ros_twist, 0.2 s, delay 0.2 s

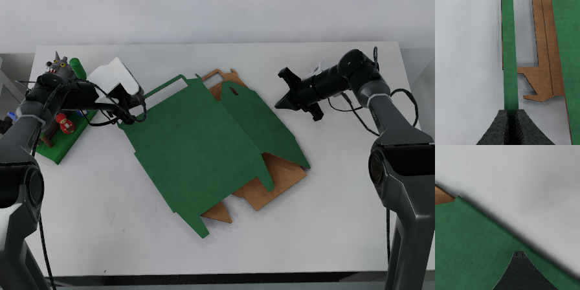R 486 -141 37, 12 60 -79, -52 -64 -56, 0. L 476 195 76, 39 -55 -74, -82 -58 1, 9. Camera 4 -3 850, 42 1 -91, 0 -100 -1

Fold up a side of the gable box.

right_twist: {linear: {x: -0.004, y: 0.012, z: -0.026}, angular: {x: 0.00, y: 0.01, z: -0.01}}
right_gripper: {position: 0.000}
left_twist: {linear: {x: 0.003, y: 0.000, z: -0.017}, angular: {x: 0.00, y: 0.00, z: 0.00}}
left_gripper: {position: 0.000}
